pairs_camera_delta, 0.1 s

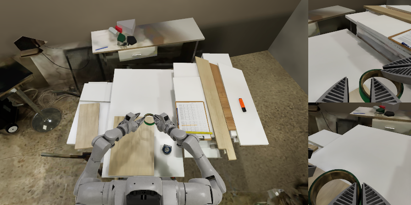R 7 101 1345, -44 -31 84, 86 -41 30, 7. L -88 95 1301, 46 -31 83, 84 47 -29, 38. Camera 1351, 2 -55 -83

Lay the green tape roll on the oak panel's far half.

R: position x=+0 y=+0 z=-1 rotation rx=+0.0 ry=-0.1 rz=-0.1 grip=-7 | L: position x=+2 y=+2 z=+0 rotation rx=-0.2 ry=+0.2 rz=+0.2 grip=+1
